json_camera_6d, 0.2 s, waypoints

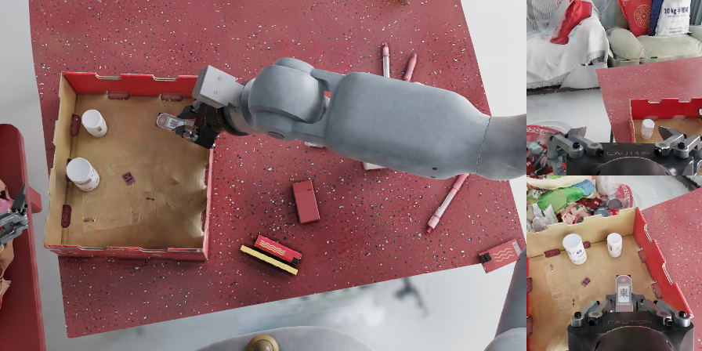R -134 -82 1206, -55 4 83, 29 -93 24, 23. L -385 9 1068, 5 -66 75, 100 6 -2, 101. Camera 1279, 0 -24 -97
{"right": {"position": [-0.134, -0.082, 1.206], "rotation": [-0.779, -0.376, -0.502, 0.293, -0.926, 0.239], "gripper": 0.023}, "left": {"position": [-0.385, 0.009, 1.068], "rotation": [0.033, -0.747, -0.663, 0.998, 0.061, -0.018], "gripper": 0.101}}

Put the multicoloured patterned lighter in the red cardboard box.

{"right": {"position": [-0.188, -0.103, 1.232], "rotation": [-0.740, -0.479, -0.471, 0.429, -0.877, 0.217], "gripper": 0.008}, "left": {"position": [-0.385, 0.009, 1.068], "rotation": [0.033, -0.747, -0.663, 0.998, 0.061, -0.018], "gripper": 0.101}}
